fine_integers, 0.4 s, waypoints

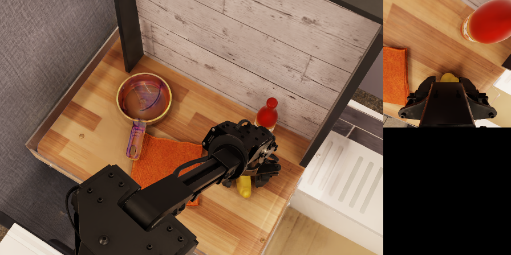R 328 -50 16, 1 0 -100, 52 -85 1, 38. Camera 91 -105 773, 32 20 -92, 53 -85 0
32761,-5037,1590,30177,8531,112,3765

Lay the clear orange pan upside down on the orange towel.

30992,-1489,6152,28671,7595,5285,3824
